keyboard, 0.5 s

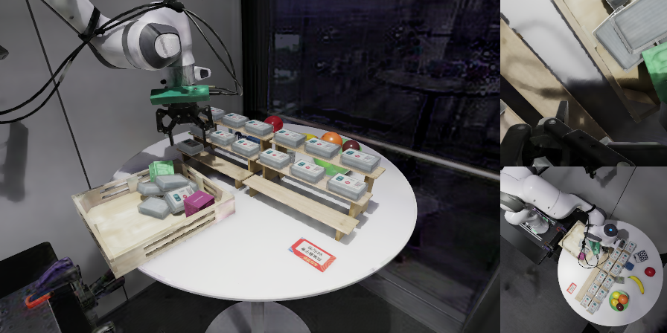R -177 329 726, 3 100 1, -99 3 -12, 83. Camera 453, -1 49 87, 100 1 0

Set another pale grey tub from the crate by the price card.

> d13 r12 s83 k3 q29 j7
